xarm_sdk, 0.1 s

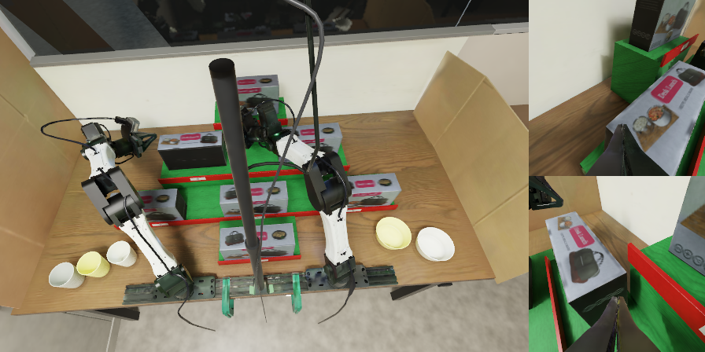R 500 69 223, 45 82 -37, 86 -51 -9, 0. L 504 363 225, 63 -72 -29, -72 -68 12, 0. Camera -188 -26 972, 54 -1 -84, -6 -100 -3
right.set_servo_cartesian([499.5, 69.0, 223.0, -166.9, -67.7, 47.2])
right.set_gripper_position(0)
left.set_servo_cartesian([503.9, 363.2, 225.3, 157.9, -72.0, -25.5])
left.set_gripper_position(0)

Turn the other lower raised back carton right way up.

right.set_servo_cartesian([500.9, 67.0, 215.7, -178.0, -67.6, 57.4])
left.set_servo_cartesian([491.5, 377.0, 223.9, 175.9, -74.0, -42.8])
